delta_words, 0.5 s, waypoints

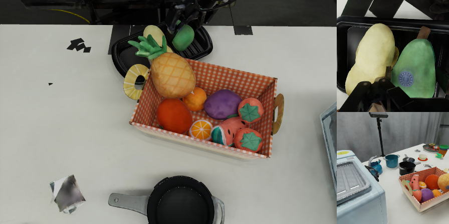R 29 514 478, -38 92 -8, 76 36 54, 67. Camera 555, 0 89 45, 100 0 0

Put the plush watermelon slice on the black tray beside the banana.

R right 7 up 22 away 1 cw 1 open 3
